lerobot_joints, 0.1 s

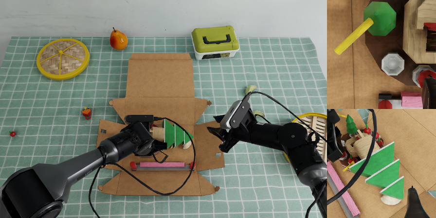R joints 1 73 -48 57 48 -84, 301 -154 196, 46 64 -62, 81 -59 -1, 35. L joints -47 102 -69 10 52 -51, 273 55 64, 19 -2 -98, -2 -100 2, 3. Camera 0 -3 851, 47 0 -88, 0 -100 0
{"right_j1.pos": 1.1, "right_j2.pos": 72.9, "right_j3.pos": -47.6, "right_j4.pos": 56.7, "right_j5.pos": 48.1, "right_j6.pos": -84.4, "right_grip.pos": 35, "left_j1.pos": -46.7, "left_j2.pos": 101.6, "left_j3.pos": -68.7, "left_j4.pos": 10.4, "left_j5.pos": 52.2, "left_j6.pos": -51.5, "left_grip.pos": 3}

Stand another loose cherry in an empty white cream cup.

{"right_j1.pos": 1.1, "right_j2.pos": 72.9, "right_j3.pos": -47.6, "right_j4.pos": 56.7, "right_j5.pos": 48.1, "right_j6.pos": -84.4, "right_grip.pos": 35, "left_j1.pos": -46.7, "left_j2.pos": 101.6, "left_j3.pos": -68.7, "left_j4.pos": 10.5, "left_j5.pos": 52.2, "left_j6.pos": -51.5, "left_grip.pos": 16}
